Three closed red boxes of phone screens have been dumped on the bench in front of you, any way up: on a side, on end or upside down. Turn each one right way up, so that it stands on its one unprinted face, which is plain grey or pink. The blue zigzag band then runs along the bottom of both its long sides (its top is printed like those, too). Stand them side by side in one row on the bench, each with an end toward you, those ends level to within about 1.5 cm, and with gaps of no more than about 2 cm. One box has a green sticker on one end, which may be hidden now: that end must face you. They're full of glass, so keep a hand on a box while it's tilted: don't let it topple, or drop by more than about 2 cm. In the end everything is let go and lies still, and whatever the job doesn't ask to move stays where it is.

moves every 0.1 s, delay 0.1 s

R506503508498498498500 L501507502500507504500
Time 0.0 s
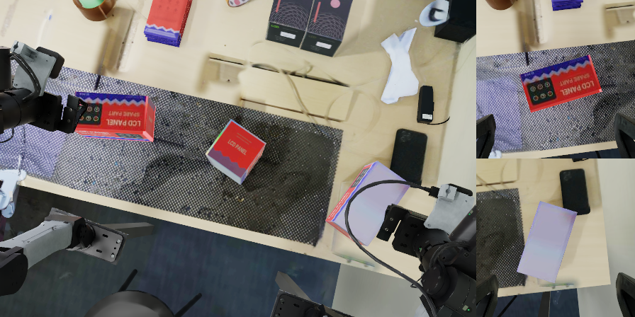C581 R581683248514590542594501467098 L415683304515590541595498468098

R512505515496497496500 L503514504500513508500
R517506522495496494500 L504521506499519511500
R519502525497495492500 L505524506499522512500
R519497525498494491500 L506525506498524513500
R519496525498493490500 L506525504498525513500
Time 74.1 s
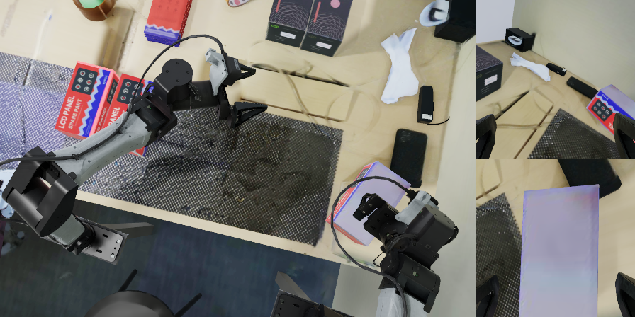C581 R580720254510586550578524443098 L512703314597519515521467408097

R505500501500504499500 L510485463504515491500
R505501501 L507487467503513493500
R504500501 L506487472503512494500
R504500501 L505487475502510494500
R504500501 L505487477502509495500
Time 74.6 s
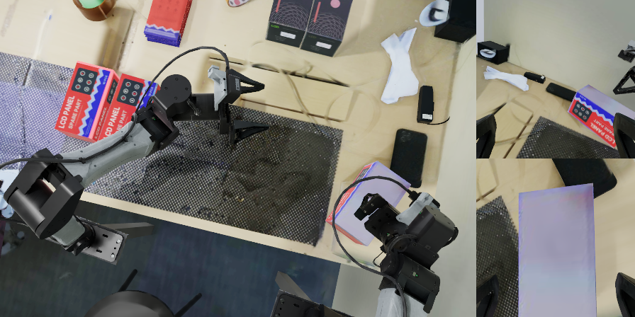C581 R581720254511586550576525440098 L514701305600508504506472404097

R504500501 L505488478502509496500
R504500501 L505487479502509495500
R504500501 L504487479503509495500
R503500501 L504490481501508496500
R502501501 L504491483501507498500
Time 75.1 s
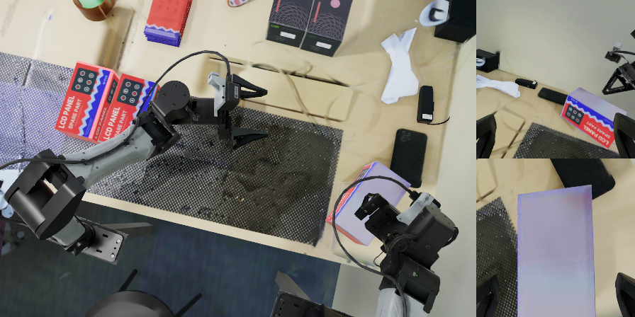C581 R581720254512586550576524440098 L515699302600504499500475403097

L504491486500506498500
L504491488500505498500
L504491488500505498500
L504491488501505498500
L504491489501505498500
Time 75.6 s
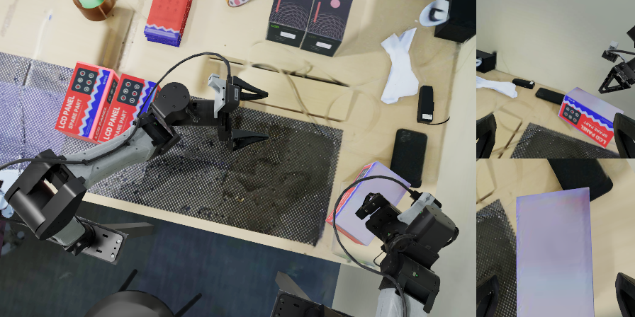C581 R582720254513586550576524439098 L515699301600504498499475403097

L503491489501505498500
L503491489501505498500
L503491489501505498500
L503491489501505498500
L503491489501505498500
L503491491501504498500
L502492494
L502494497
L502495499
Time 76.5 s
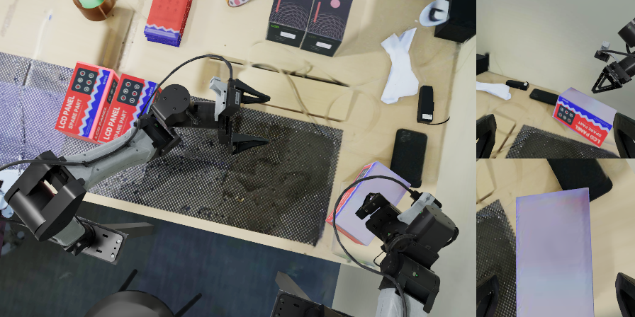C581 R582720254513586550576524439098 L515698298600502494495475403097

L501495499
L501495500
L501495500
L501496500
L501496500
L501496500
L501496500
L501496500
L501496500
L501496500
R500514504501499501500 L501496500
R501528508 L501496500
R498537504500499503500 L501497501
R497536500499499503500 L501497501
R490520504 L501497501
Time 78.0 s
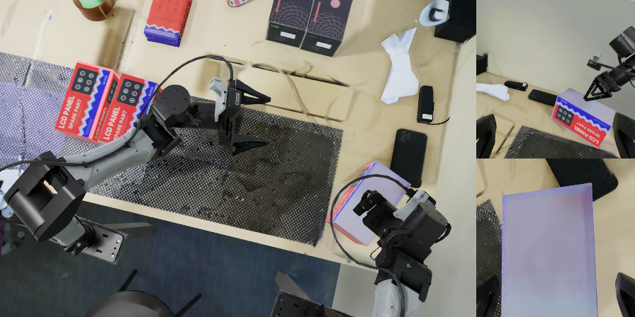C581 R583729256513585551576524439098 L515698298600502494494475403097

R483508510499499501500 L501497501
R483501512 L501497501
R486500511 L501497501
R493500506498501497500 L501498501
R496501503496500496500
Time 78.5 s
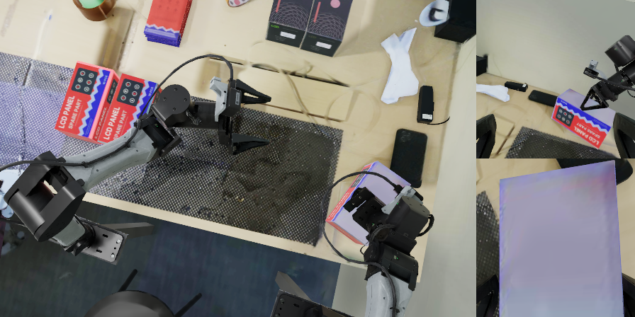C581 R579734258516586548576520438098 L516697298600502494494476403097

R496504503492499491500
R495505504489499486500
R496508503490499488500
R498507503494499493500
R498505503498499497500
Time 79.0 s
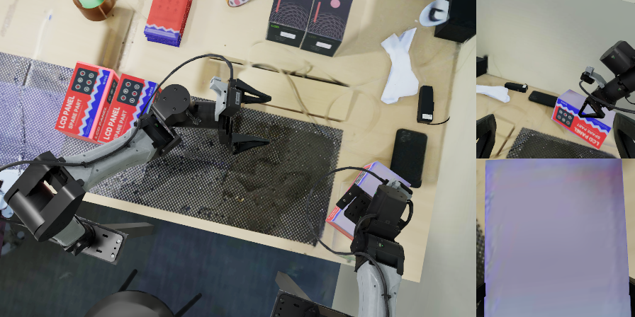C581 R579738257529589537578501437098 L516697298600502494494476403097

R497505504
R496506503
R496508502
R495510502500499502500
R495509501
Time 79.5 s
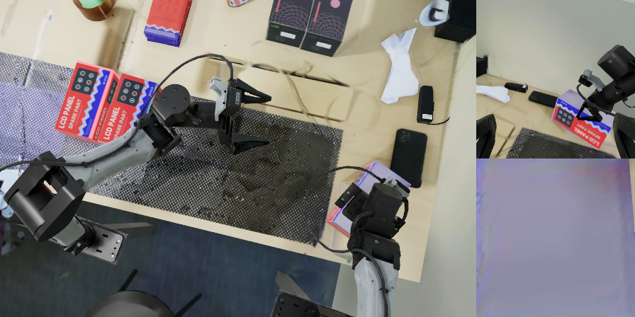C581 R580740258531588537578499437098 L516697298600502494494476403097

R495506501500498503480
R495503501501498502480
R495502502501498502483
R495502502501498502484
R495502501501498502484
R495502501
R495502501
R495502502
R495502502
R495502501
R495502501
R495502501
R495502502
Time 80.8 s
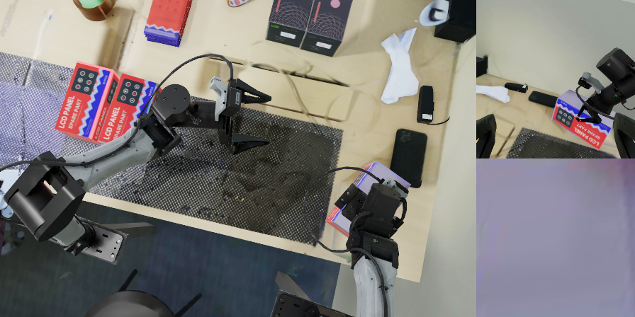C581 R580741258531588536578499437096 L516697298600501494494476403097

R495502501
R495502501
R495502501
R495502501
R495502501
R495502502
R495502501
R497488501
R498474501501499502490
R496463503501502505490
R494455506502504507490
R490453511504508511490
R488450519506511514490
R487451524507514517490
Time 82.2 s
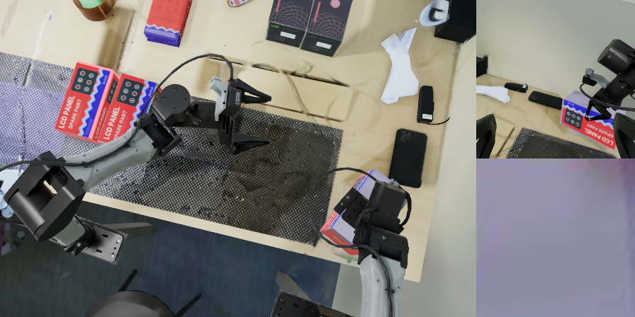C581 R576735253521595523574500433096 L516697298600501494494476403097

R485455523507515518490
R482460520506516519490
R480462518505516520490
R480465518504516521490
R479466518504516522490
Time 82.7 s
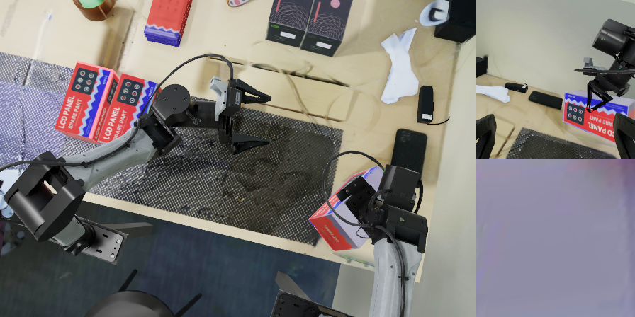C581 R568725255500599514557511418096 L516697298600501494494476403097

R477468517504516522490
R477469515504516523490
R476470514504516523490
R475472513503516524490
R474474513503516525490
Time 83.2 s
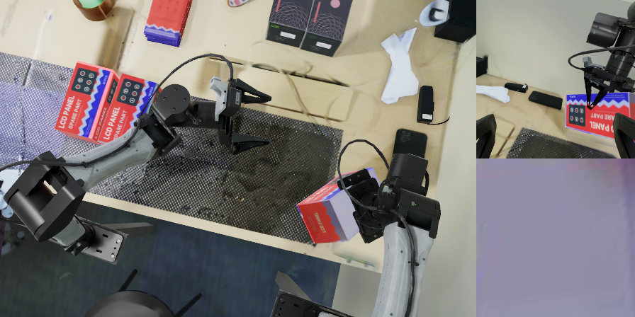C581 R561721257480598510538517409096 L516697298600501494494476403097

R473474512502517525490
R472475512502517526490
R471475512502517527490
R470477512502516528490
R468479510501516529490
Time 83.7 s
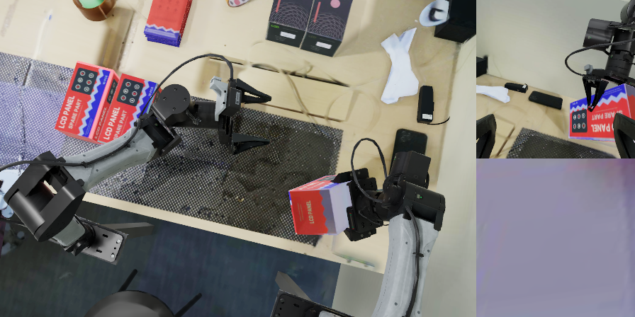C581 R553719258457590510511517402096 L516697298600501494494476403097

R466483507500516530490
R465486505499517531490
R465487506499517531490
R466486508500517531490
R465485507500518532490
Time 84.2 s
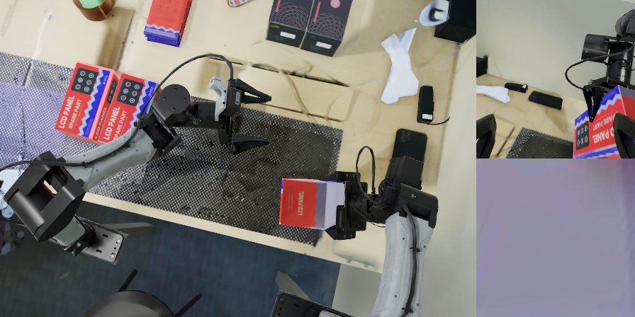C581 R544722258438577513489508401096 L516697298600501494494476403097

R464484507501518533490
R465486506501516532490
R467484505502514530490
R473479505503511526490
R478480505505507520490
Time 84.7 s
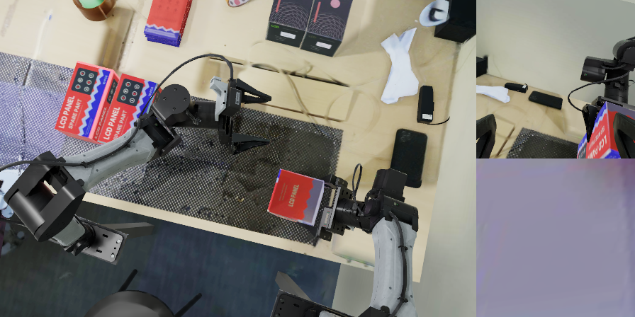C581 R537730259425562524467496406096 L516697298600501494494476403097

R482482505506503516490
R485485504506501512490
R487487503506499511490
R488487503505499509490
R489489503505499509490
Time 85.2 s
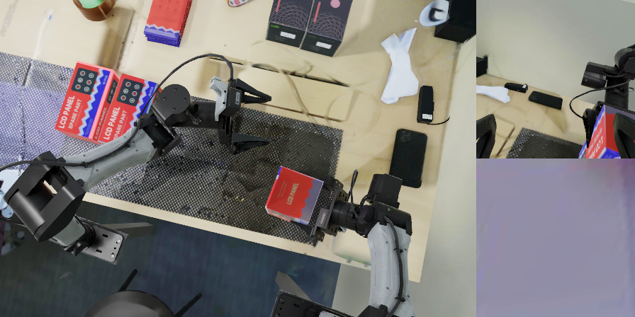C581 R536731259423557527464495407096 L516697298600501494494476403097

R489492503504499508490
R490494502504498508490
R490497502504498507490
R491496502504498506490
R492496501503498506490
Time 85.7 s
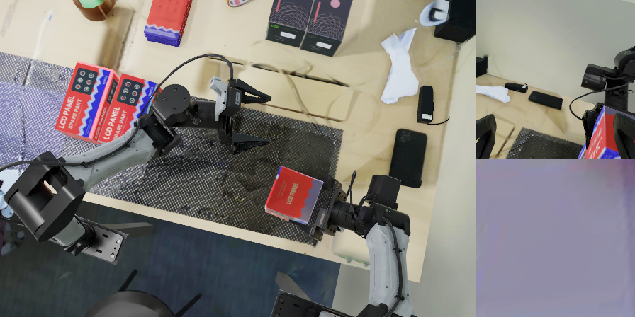C581 R535731260421554529463496407096 L516697298600501494494476403097

R492495501503498505490
R492494501503498505490
R492494501503498505490
R492494501503498505490
R492494501503498505490
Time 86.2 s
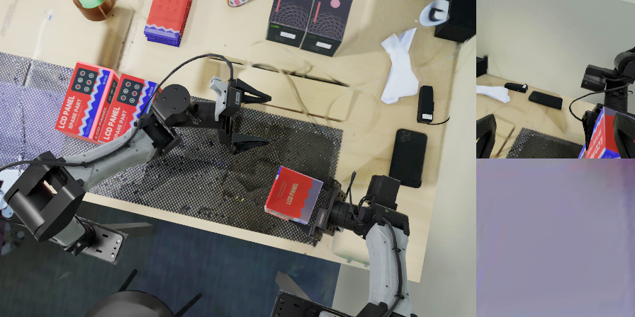C581 R535732260421554529463496407096 L516697298600501494494476403097

R492494501502498505490
R492494501502498505490
R493494501503498505490
R493494501503498505490
R492493501503498505490
R492494501502498505490
R492495501502498505514
R493497501503498505500
R493493501503498505500
R492488500502498505500
R492473500502498505500
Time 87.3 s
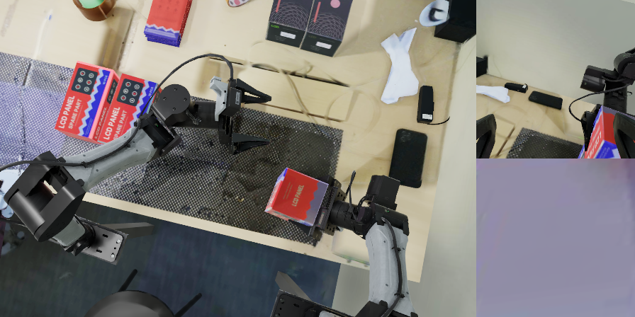C581 R535732260421554529463496407098 L516697298600501494494476403097

R493458501503498504500
R494460504505498504500
R495450508509498503500
R495441509509498503500
R495439509510499503500
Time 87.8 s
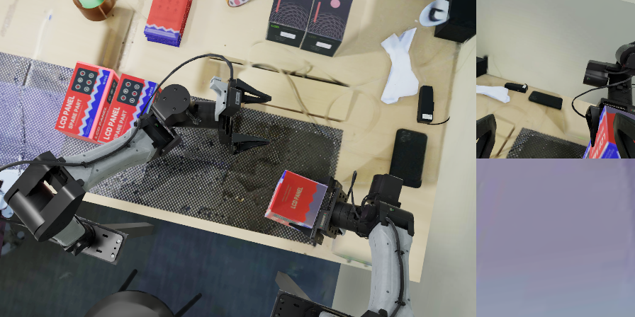C581 R535725258421556524464489407098 L516697298600501494494476403097

R495434510512499504500
R494432509511499504500
R495440508509499504500
R497447506510499501500 L507499487500503501500
R499452505510499500500 L514499473500507500500
